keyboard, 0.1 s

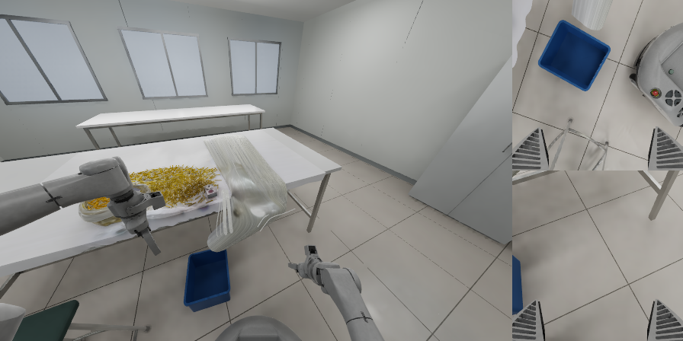R 246 847 387, -1 87 50, 100 2 -1, 119. L -414 564 346, 0 100 0, 70 0 -71, 119. Base. Camera 644, 0 54 84, 100 -1 0

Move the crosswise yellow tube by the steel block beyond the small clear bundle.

R> x1 B 5 0 -0.4
